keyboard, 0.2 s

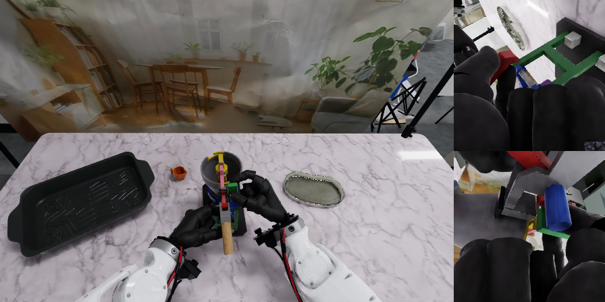R 16 476 326, -87 -48 -9, 11 -1 -99, 8, tips -10 -139 182, 3 -155 186, -24 -135 99, -2 -129 88, 10 -129 84. L 6 565 278, 100 1 10, -10 39 91, 8, tips -5 148 192, 4 155 180, -23 135 90, -9 132 79, 7 126 76. Camera 705, 0 73 68, 100 -1 0

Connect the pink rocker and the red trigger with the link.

R> k1 e1 l1 x8 L> f1 w1 i1 x8
